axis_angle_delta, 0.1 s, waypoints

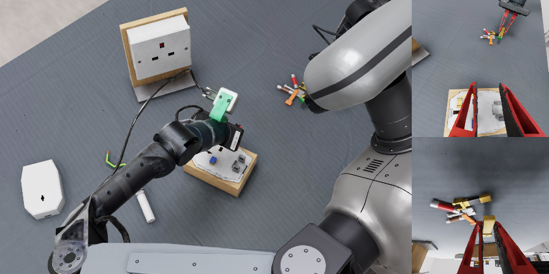R 332 -250 42, 4 40 -91, -99 11 1, 13. L 355 28 154, 9 -74 -67, -96 -24 13, 29. Camera -28 461 1132, 36 -33 -87, -68 -73 0

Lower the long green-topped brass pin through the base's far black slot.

right position: 0.0 0.0 0.0; rotation: 0.70 0.29 -0.65 0.5; gripper: 0.0
left position: 1.5 -1.4 5.0; rotation: -0.96 -0.29 0.02 19.6; gripper: 3.0
